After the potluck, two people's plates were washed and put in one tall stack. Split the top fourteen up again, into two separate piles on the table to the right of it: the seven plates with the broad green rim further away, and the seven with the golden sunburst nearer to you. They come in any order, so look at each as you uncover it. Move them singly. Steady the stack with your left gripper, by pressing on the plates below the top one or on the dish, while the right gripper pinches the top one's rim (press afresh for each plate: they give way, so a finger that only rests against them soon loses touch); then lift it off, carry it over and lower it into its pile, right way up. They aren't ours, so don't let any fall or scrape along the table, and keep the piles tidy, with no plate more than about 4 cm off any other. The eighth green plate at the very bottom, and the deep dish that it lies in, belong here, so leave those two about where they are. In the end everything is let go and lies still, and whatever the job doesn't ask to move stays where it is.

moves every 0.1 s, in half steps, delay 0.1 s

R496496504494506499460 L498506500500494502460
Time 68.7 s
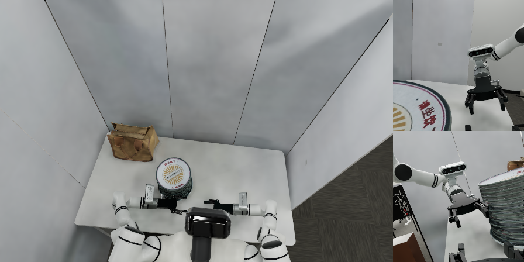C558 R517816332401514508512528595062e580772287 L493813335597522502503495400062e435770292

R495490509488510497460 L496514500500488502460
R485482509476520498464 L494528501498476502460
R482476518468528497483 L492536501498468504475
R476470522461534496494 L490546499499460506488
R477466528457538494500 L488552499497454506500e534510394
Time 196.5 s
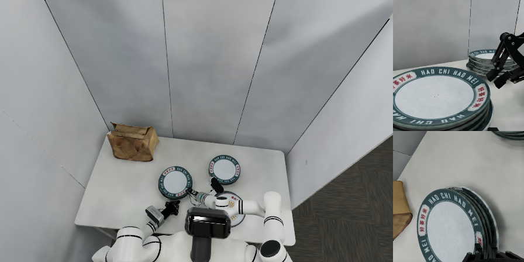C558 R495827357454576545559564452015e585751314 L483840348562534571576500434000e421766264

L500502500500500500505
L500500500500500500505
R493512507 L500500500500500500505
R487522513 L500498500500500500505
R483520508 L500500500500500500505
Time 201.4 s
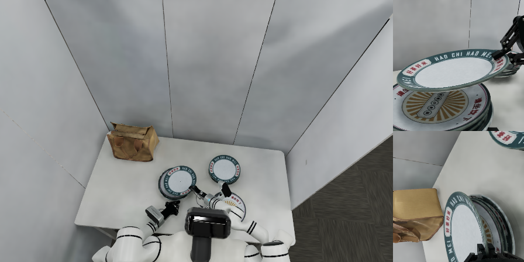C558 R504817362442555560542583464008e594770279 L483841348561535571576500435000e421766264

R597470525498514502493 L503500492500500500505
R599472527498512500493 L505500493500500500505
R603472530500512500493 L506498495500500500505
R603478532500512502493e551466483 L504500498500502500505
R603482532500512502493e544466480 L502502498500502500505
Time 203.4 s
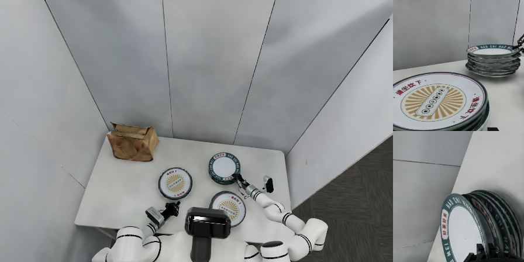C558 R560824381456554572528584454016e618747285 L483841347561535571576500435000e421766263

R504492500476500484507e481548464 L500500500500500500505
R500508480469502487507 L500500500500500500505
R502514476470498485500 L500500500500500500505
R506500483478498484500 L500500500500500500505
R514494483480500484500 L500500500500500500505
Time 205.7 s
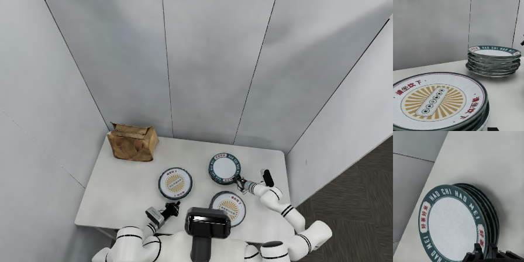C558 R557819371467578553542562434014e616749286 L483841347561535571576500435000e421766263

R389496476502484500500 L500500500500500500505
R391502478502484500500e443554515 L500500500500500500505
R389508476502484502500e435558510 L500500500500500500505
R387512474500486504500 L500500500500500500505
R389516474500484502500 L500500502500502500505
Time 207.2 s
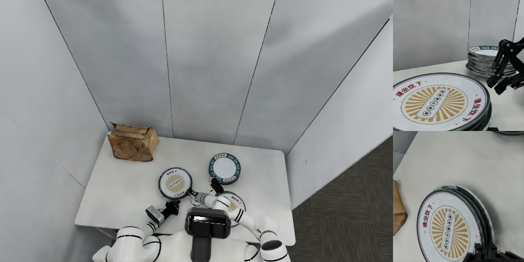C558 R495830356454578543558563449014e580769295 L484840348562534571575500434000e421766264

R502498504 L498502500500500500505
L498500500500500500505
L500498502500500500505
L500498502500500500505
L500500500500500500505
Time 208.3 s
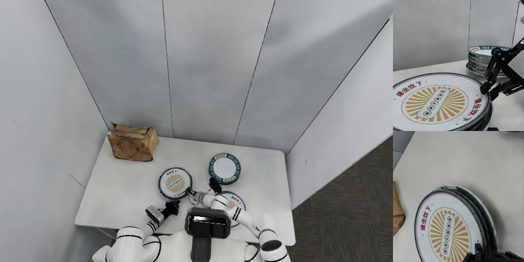C558 R492834359453578543558563449014e578768297 L483841348562535571575500434000e421766265

R503502508502500500486 L500500502500500500505
R504502504502500498492 L500500502500500500505
R504502502500500498492 L500500502500500500505
R506496497500500498492e512484519 L500500500500500500505
R509490493e518482520 L500500500500500500505
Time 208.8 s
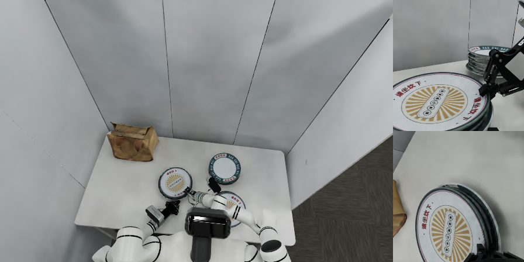C558 R492834359454577543558563449008e580766300 L483841348562535571575500434000e421766265

R515486493 L498500500500500500505
R519486488 L498500500500500500505
R521490484 L500500500500500500505
R521494486 L500500500500500500505
R513500493500500500516 L500500500500500500505
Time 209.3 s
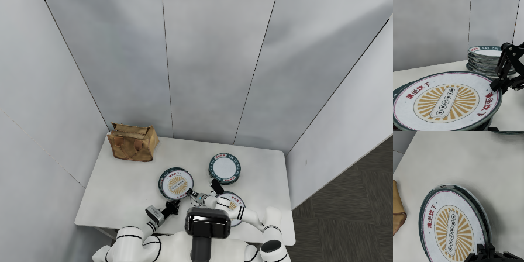C558 R496831356454577543558564450008e584764301 L483841348562534571575500434000e421766265

R506502497500500500516 L500500500500500500505
R502504500500500500512e507492507 L500500500500500500505
R498502502502500502500e507494505 L500500500500500500505
R495504509513500513500 L500500500500500500505
R491508511520500522500 L500500500500500500505
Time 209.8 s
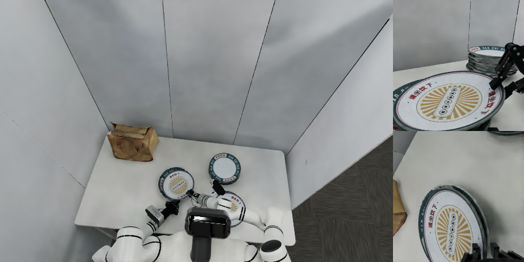C558 R496831356450573547556568453022e586765298 L483841348562534571575500434000e421766265

R493514509520500524500 L500500500500500500505
R489508509520500524500 L500500500500500500505
R492504501511500515478e488530437 L500500502500500500505
R494500497503502506478e487516465 L500500502500500500505
R494498497498502502489 L500500502500500500505
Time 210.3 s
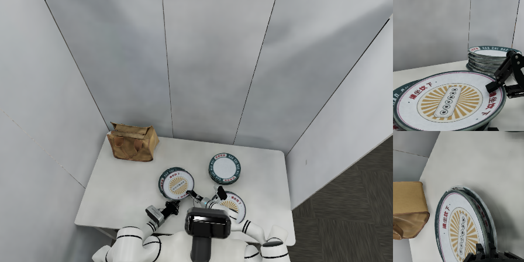C558 R495833358440558555545581463008e588771284 L483840348562534571575500434000e421766265

R498496496498500500492 L498500502500500500505
R498480498500500500492 L498500502500500500505
R498464500500500500492e496506482 L500500500500500500505
R496470502e494508480 L500500500500498500505
R490488497 L500500500500498500505
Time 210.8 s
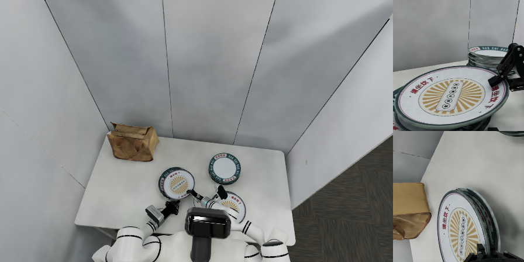C558 R495829358441559555545580462008e587772282 L483840349562534571575500434000e421766265

R492494497 L500500500500500500505
R492492501 L500500500500500500505
R494492501 L500500500500500500505
R492492501 L500500500500500500505
R494492501 L500500500500500500505
R496494500 L500500500500500500505
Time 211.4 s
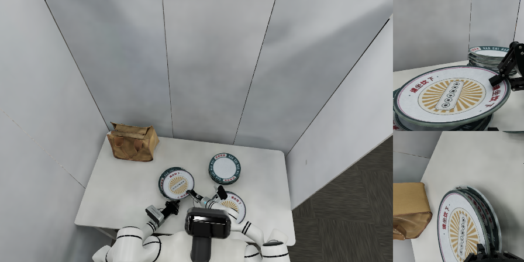C558 R495829358441559555545581462008e587772281 L483840349562534571576500434000e421766265

L500500500500500500505
L500500500500500500505
L500500500500500500505
R510480495 L500500500500500500505
R519460490 L500500500500500500505
R552456479500502502492 L500500496500500500505
R579462466e558488434 L501500494500500500505
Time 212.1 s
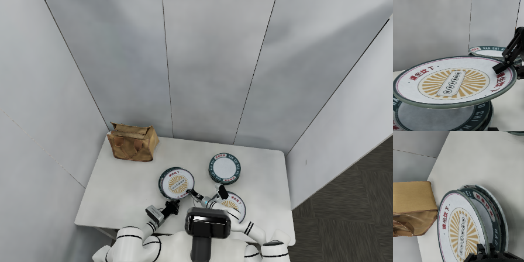C558 R498820355439556556543583463008e593770277 L483841349561534571576500435000e421766265

R599470459500504498492e563482418 L503500492500500500505
R598472451496508502492 L505500491500502500505
R602478450 L505500493500502500505
R604482452500504500492 L504500496500502500505
R608492452e576420429 L504500496500500500505
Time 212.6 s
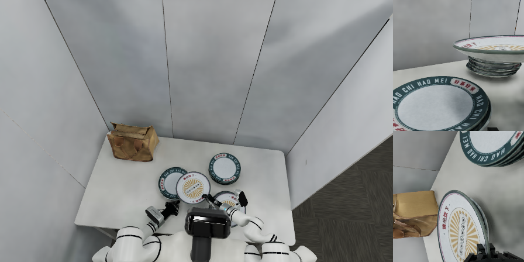C558 R521811344440555558540584463008e610760261 L483841348561535571576500435000e421766264

R608500448498504500492e568408435 L504500496500500500505
R606510448496506502492 L504500498500502500505
R606518448 L502500498500502500505
R610528452500504498492 L500500498500500500505
R608530456 L500500498500500500505
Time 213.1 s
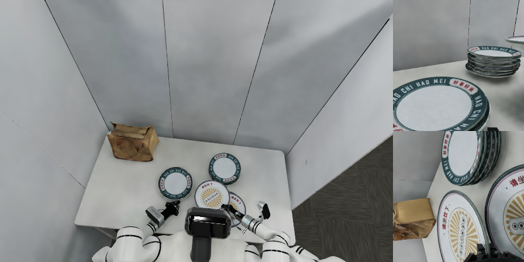C558 R546813331440554559538584462008e625739252 L483841347562535571576500435000e421766264

R589536464502504500492 L500500500500500500505
R576542473 L502500500500500500505
R544544480 L502500500500500500505
R525542492 L500500500500500500505
R504526500 L500500500500500500505
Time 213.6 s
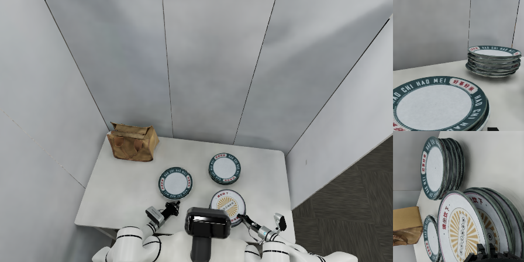C558 R562824323441553561537585462008e628731254 L483841347561535571576500435000e421766264

R500516502 L500500500500500500505
R498502504498500498514 L500500500500500500505
R498496502496500496507 L500500500500500500505
R502490504489500487513 L500500500500500500505
R508494499478502478507 L500500500500500500505
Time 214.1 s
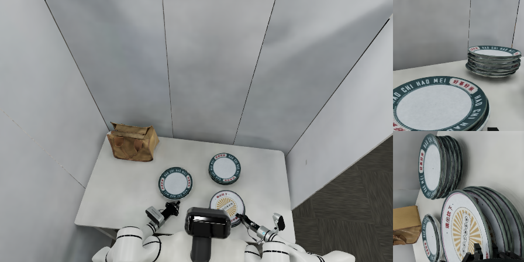C558 R560824325443557559540582459018e628732255 L483841347561535571576500435000e421766264

R513498491476502476507 L500500500500500500505
R520506482474500476500 L500500500500500500505
R524506478476500478500 L500500500500500500505
R526502477480500480500 L500500500500500500505
R533498467487502487500 L500500500500500500505
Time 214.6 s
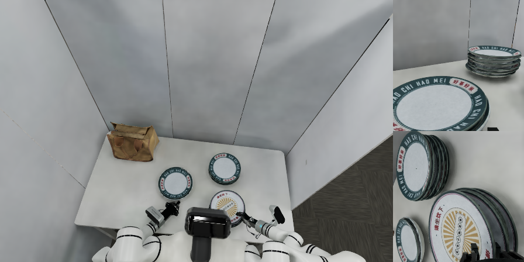C558 R563822322455576546553564445025e630724254 L483841347561535571576500435000e421766264

R541494462493502495500 L500500500500500500505
R532500475 L500500500500500500505
R519504492 L500500500500500500505
R510506495 L500500500500500500505
R510508495 L500500500500500500505
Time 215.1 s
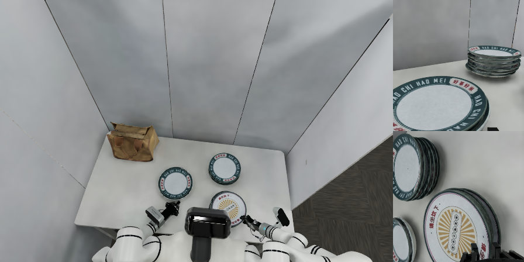C558 R567820318456578545554563444025e630719253 L483841347561535571576500435000e421766264

R510508495 L500500500500500500505
R508506495 L500500500500500500505
R504502498 L500500500500500500505
R504502498 L500500500500500500505
L500500500500500500505
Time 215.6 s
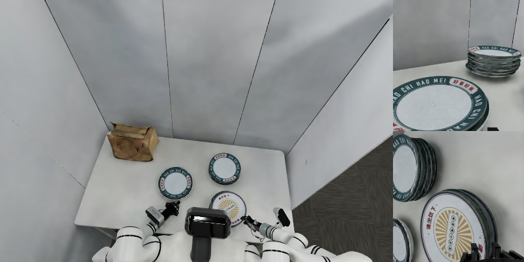C558 R568821318457579544554562443025e630718253 L483841347561535571576500435000e421766264

L500500500500500500505
L500500500500500500505
L500500500500500500505
R485482507500498500515 L500500500500500500505
R469464517502498500515 L500500500500500500505
R443458556504498502510 L500500500500500500505
R428468585504498504500 L500500500500500500505
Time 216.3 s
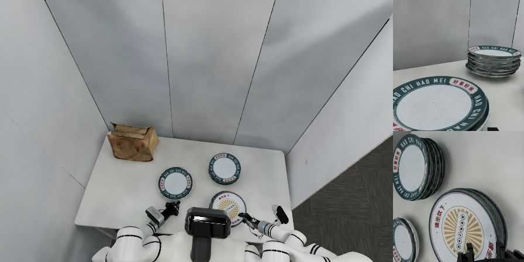C558 R563816323458579544555561443040e629723255 L483841347561535571576500435000e421766264

R406472587507494505500 L500500500500500500505
R400480568507494505500 L500500500500500500505
R398486548507494507500e452614547 L500500500500500500505
R397490536507496507500e439612538 L500500500500500500505
R395502516505498508500 L500500500500500500505
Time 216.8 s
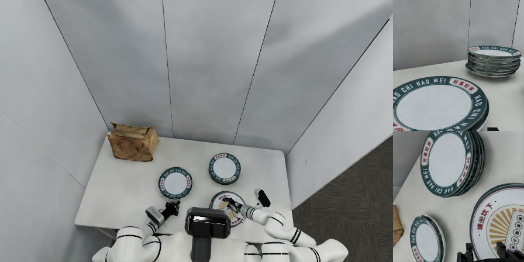C558 R541812339454575547554566448040e622746268 L483841347561535571576500435000e421766264

R394504508507496505500 L500500500500500500505
R400514521505496506500 L500500500500500500505
R406520543507496507500e414572528 L500500500500500500505
R410532547507496505500e413564518 L498500502500500500505
R409540541503498508500 L498498504502500500505
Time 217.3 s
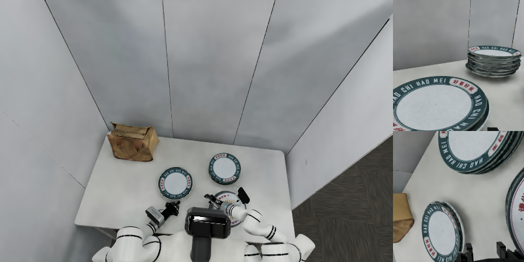C558 R518819346450572549554570453040e604765275 L483841347562535571576500434000e421766264

R413548538505498508500 L499500506500500500505
R419552538507496507500 L499500508500500500505
R429548531505496506500 L499498506500500500505
R439540530e437518514 L496500504500498500505
R450528521e449514513 L496500504500498500505
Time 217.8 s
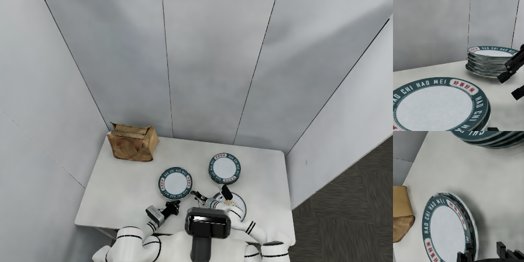C558 R501834355447569550553573456040e588772280 L483840348562534571575500434000e421766265

R457518516 L496500504500500500505
R477506510 L496502502500500500505
R488498503 L496500502500500500505
R496496502 L498500502500498500505
R496498502 L498500502500498500505
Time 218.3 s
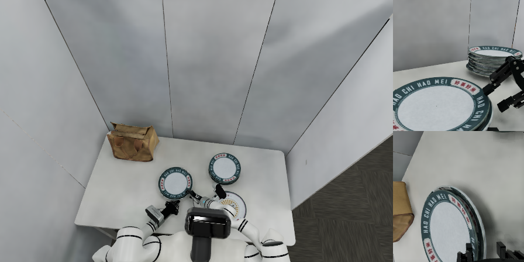C558 R496836357446568550552573456040e582774282 L483840349562534571575500434000e421766265

L498500500500500500505
L498500500500500500505
L500500500500500500505
L500500500500500500505
L500500500500500500505
R487508513 L500500500500500500505
R474518525 L500500500500500500505
R477518514 L500500500500500500505
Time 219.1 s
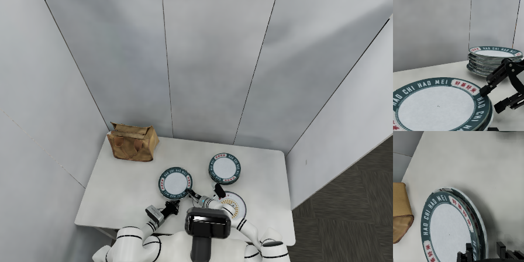C558 R495839360447568550552573456040e580774283 L483840349562534571575500434000e421766265

R486514501 L500500500500500500505
R500514498500500500494 L500500500500500500505
R500508498500500500494 L500500500500500500505
R507504491 L500500500500500500505
R515502485e522496498 L500500500500500500505
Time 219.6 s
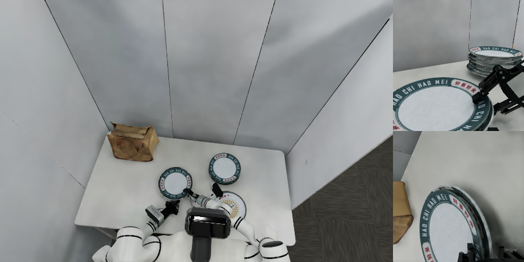C558 R493840360446567551551574457035e578774284 L483840349562534571575500434000e421766265

R519504484e526496498 L500500500500500500505
R523506490 L500500500500500500505
R525506488 L500500500500500500505
R525504486 L500500500500500500505
R519488488491502491500 L500500500500500500505
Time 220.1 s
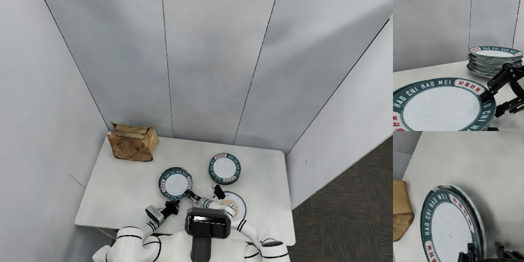C558 R496839357445566551551575457035e581773284 L483840349562534571575500434000e421766265

R513474493484502481500 L500500500500500500505
R504474500486500483481 L500500500500500500505
R490478501491498489482 L500500500500500500505
R494490499495498494489e497484536 L500500500500500500505
R494494499e506488522 L500500500500500500505
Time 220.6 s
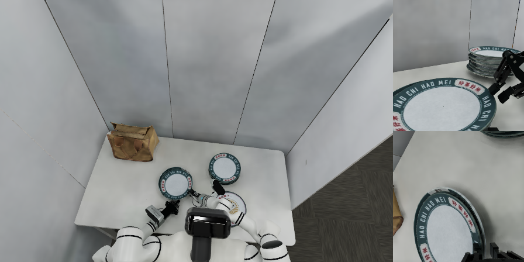C558 R496834357454577544558564450018e580771290 L483840349562534571575500434000e421766265

R504500502 L500500500500500500505
L500500500500500500505
L500500500500500500505
L500500500500500500505
R494508505498502498500 L500500500500500500505
R485514507496502496500 L500500500500500500505
R482512506e491486531 L500500500500500500505
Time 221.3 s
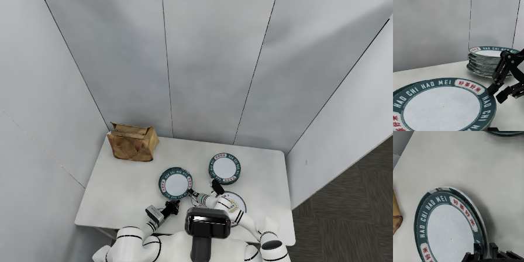C558 R496835358456578543559562449017e580769294 L483840349562534571575500434000e421766265

R486508501e503482530 L500500500500500500505
R501506506502498500482 L500500500500500500505
R502504504500500500482 L500500502500500500505
R502502502498500500491 L500500502500500500505
R502504500500500500491e508486521 L500500500500500500505
